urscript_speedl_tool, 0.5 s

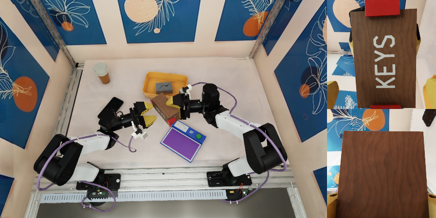R 16 731 434, -100 9 -2, 9 100 -2, 72. L -63 735 414, 96 -9 28, 9 100 0, 93. Camera 961, -2 86 51, 100 2 0

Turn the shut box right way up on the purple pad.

speedl(in_tool([0.000, 0.000, 0.000, 0.00, 0.00, 0.00]), a=5) # right
rq_move(86) # right
speedl(in_tool([0.001, 0.000, 0.000, 0.00, 0.00, 0.00]), a=5) # left
rq_move(1) # left
